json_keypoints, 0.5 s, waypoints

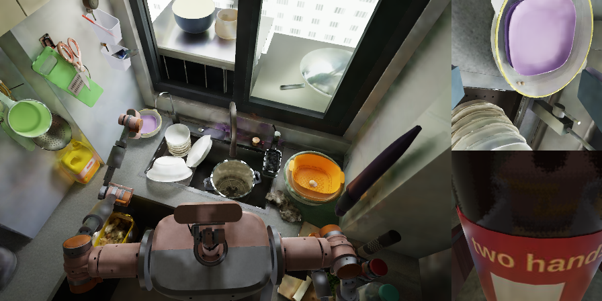R 6 -676 257, -35 -92 -18, -93 36 0, 67. L 766 400 362, 54 2 -84, 84 2 54, 78. Camera -173 -20 1507, 56 -4 -83, -4 -100 2
{"right": {"points": [48.8, -566.1, 277.7, 47.2, -692.0, 256.6, -34.2, -660.8, 256.5]}, "left": {"points": [701.6, 398.3, 463.5, 807.0, 401.3, 388.3, 724.7, 399.0, 336.0]}}

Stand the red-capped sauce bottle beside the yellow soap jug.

{"right": {"points": [53.8, -550.7, 315.0, 44.7, -673.5, 294.1, -20.1, -649.0, 293.4]}, "left": {"points": [665.8, 383.4, 473.5, 773.9, 359.4, 406.3, 698.9, 382.3, 348.3]}}
